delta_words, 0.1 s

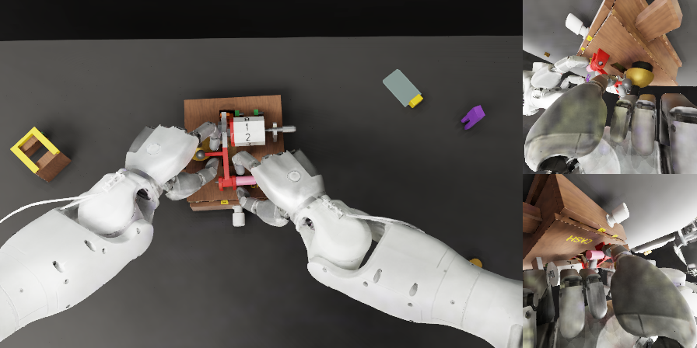R -34 949 211, -52 83 20, 4 26 -96, 20, tips -48 -77 194, -43 -103 192, -23 -75 100, -5 -78 94, 15 -85 83. L -74 931 252, 51 84 20, -4 -21 98, 12, tips -38 86 192, -37 105 191, -17 77 102, 2 78 96, 21 80 84. Camera 1026, 0 97 23, 100 0 0

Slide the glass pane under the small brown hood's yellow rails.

R right 9 up 14 near 3 tipaway 0 open 3t500499500i500500500 L left 8 up 14 near 3 tipaway 0 open 2t500500500i500500500m500500500l500500500
